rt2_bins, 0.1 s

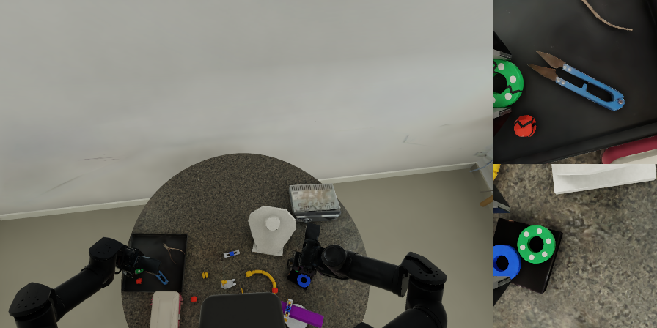R 316 -228 75, 0 0 -100, -31 -95 0, 65. L 361 388 30, 1 0 -100, -94 34 -1, 49. Camera 48 -6 1388, 48 -3 -88, -4 -100 1

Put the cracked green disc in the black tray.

0 128 128 128 128 128 128 98 128 128 126 128 128 128 239
